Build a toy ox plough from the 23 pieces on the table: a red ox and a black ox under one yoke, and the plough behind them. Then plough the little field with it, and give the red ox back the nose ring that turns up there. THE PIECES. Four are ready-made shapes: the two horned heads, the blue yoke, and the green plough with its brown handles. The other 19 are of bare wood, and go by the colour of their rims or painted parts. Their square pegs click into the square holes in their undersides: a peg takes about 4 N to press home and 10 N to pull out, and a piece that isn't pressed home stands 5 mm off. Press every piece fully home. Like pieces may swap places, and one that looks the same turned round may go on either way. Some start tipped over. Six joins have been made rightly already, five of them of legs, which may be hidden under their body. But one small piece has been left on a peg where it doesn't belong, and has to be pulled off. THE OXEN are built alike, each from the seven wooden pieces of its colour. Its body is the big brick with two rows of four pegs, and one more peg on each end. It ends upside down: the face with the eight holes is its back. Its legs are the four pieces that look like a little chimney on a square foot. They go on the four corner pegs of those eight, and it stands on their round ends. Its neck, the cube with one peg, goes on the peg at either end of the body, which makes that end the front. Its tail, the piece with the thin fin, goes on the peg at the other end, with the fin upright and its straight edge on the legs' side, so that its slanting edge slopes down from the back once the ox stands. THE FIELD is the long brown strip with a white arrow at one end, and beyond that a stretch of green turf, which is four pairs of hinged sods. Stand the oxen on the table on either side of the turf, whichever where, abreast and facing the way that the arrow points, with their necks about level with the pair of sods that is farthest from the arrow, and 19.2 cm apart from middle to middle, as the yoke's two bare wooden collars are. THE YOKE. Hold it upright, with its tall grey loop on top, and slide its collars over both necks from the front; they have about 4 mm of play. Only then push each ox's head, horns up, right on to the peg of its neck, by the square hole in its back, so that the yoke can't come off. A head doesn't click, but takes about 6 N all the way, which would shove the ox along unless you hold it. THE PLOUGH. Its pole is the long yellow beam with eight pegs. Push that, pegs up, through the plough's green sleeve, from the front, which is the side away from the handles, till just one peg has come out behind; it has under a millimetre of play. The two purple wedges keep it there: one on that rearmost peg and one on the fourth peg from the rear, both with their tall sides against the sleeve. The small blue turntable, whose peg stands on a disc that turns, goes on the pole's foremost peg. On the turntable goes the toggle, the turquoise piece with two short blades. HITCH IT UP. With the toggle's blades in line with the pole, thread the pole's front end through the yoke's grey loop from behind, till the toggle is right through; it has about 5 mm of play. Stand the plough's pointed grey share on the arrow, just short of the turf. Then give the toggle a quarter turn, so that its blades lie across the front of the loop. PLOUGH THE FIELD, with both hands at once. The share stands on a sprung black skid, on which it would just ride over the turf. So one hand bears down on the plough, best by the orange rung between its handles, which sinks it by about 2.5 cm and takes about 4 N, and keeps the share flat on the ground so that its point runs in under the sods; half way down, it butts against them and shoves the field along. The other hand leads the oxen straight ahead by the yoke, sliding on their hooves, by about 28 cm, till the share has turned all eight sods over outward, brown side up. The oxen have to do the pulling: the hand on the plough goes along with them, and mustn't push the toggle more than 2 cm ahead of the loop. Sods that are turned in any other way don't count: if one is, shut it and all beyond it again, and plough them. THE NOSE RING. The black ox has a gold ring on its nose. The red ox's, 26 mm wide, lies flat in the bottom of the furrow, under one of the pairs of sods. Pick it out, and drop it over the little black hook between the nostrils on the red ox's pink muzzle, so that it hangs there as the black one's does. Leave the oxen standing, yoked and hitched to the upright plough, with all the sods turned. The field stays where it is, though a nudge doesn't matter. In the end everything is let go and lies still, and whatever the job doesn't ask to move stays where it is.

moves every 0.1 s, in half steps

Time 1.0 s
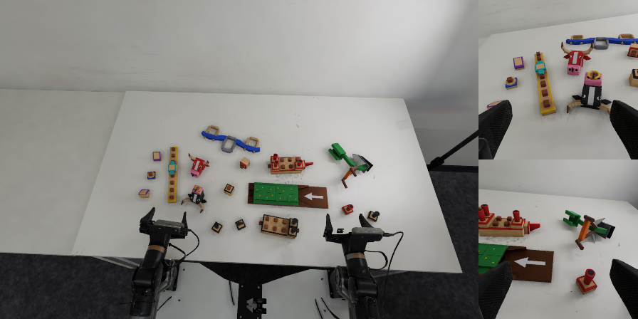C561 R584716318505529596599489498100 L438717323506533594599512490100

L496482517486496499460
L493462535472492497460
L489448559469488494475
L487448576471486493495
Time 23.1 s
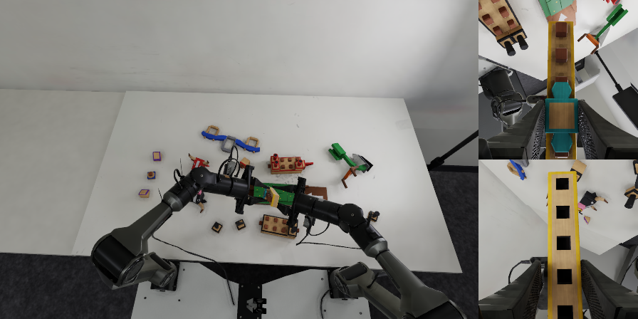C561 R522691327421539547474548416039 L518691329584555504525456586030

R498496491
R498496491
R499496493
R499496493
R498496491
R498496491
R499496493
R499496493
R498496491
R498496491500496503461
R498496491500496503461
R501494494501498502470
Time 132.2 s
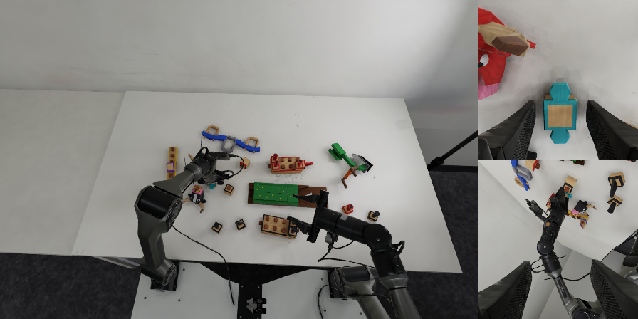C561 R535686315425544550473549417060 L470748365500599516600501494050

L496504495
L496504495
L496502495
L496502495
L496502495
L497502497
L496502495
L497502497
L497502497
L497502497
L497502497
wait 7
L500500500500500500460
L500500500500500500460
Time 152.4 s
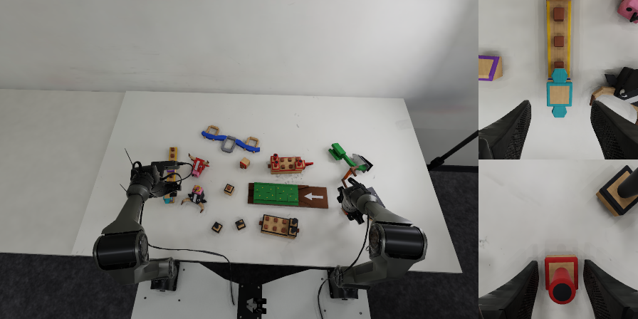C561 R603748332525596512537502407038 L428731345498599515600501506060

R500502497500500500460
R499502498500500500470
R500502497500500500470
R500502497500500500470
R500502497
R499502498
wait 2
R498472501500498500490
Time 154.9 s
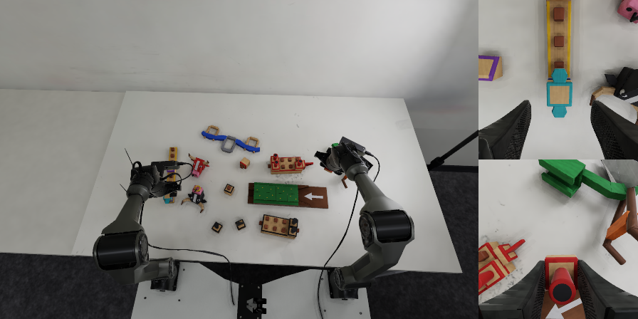C561 R583725368513595530587504451031 L428731345498599515600501506060

R437484547497460500490
R447486539500468500490
R440488540500466500490
R433492545497460500490
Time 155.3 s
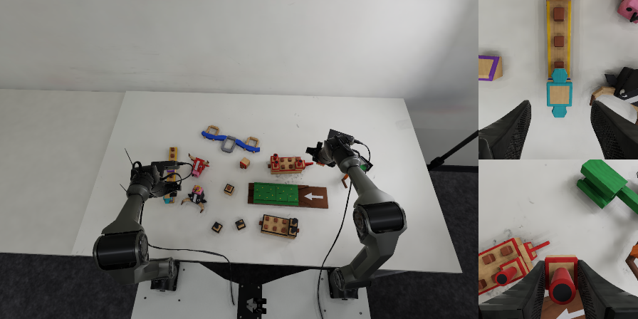C561 R575724376508595531595503468031 L428731345498599515600501506060

R444492536497468500490
R439496533497464500490
R434500534497462500490
R441498529497466500490
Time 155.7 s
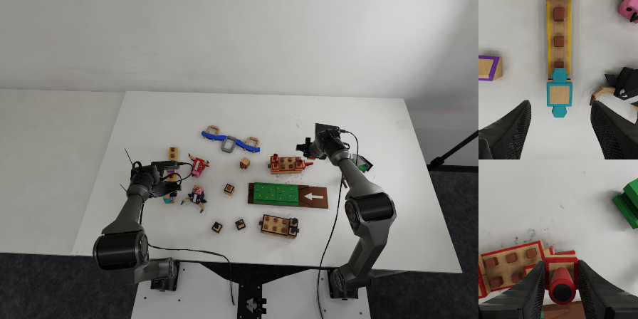C561 R567725382503595531599501487031 L428731345498599515600501506060

R445504522497470500490
R450508518498476501490
R454508517498476501490
R462504514498482501490
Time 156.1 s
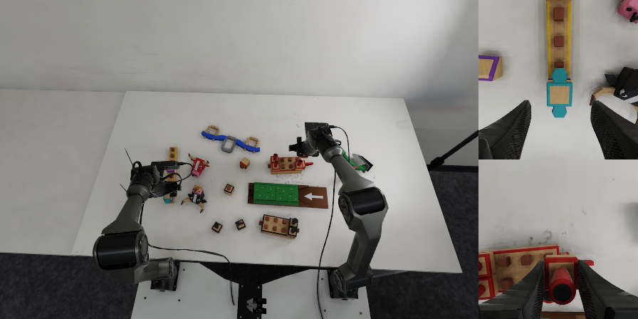C561 R561728385500596529600500500031 L428731345498599515600501506060

R472504510500488503490
R480506504500492503490
R484508503500494503490
R483508504503496503490
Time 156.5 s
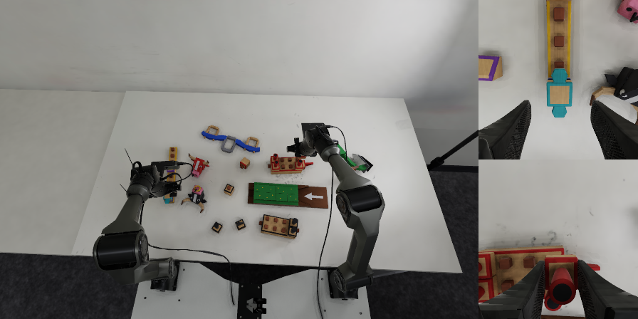C561 R560731386499596528600500503031 L428731345498599515600501506060

R483510504503496503490
R483512504503496503490
R483512504
R484506503
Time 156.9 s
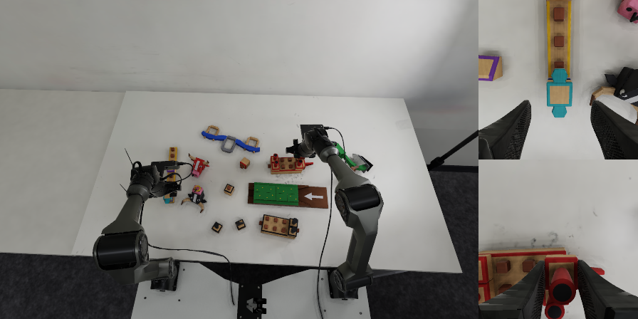C561 R559734386499596528600500503031 L428731345498599515600501506060

R484498503
R486494502
R487494503
R487494503
R487494503
R487492503
R487492503
R488494502
R488494502
R488494502
R488494502
R488494502
R491494502
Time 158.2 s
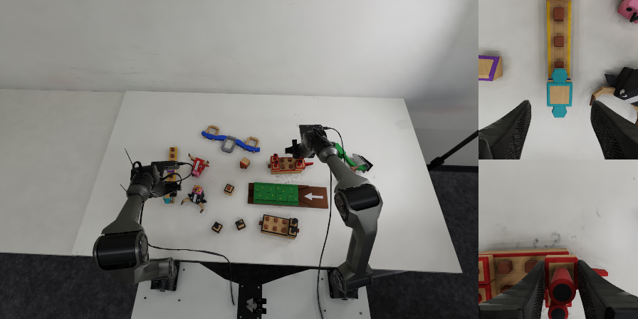C561 R558734386498596528600500504031 L428731345498599515600501506060

R494494502
R494494502
R494494502
R494494502
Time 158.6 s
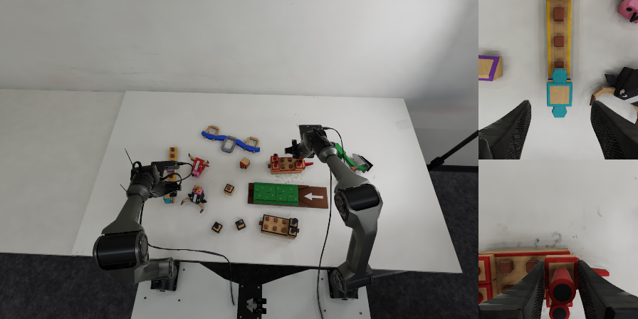C561 R558734386498596528600501504031 L428731345498599515600501506060

R496494501
R497494503
R498494501
R500494503
R500494503
R500494503
R500494503
R500494503
R500496503
R500496503
R500496500
R501496502
R500502500501500502490
R499508498504498502490
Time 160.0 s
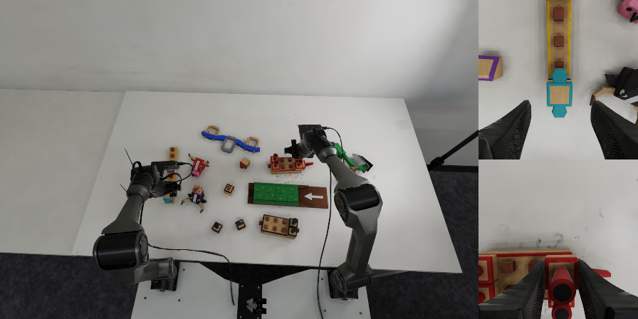C561 R557734387497596529600501505031 L428731345498599515600501506060

R497512497
R501510494
R501504494
R502500496
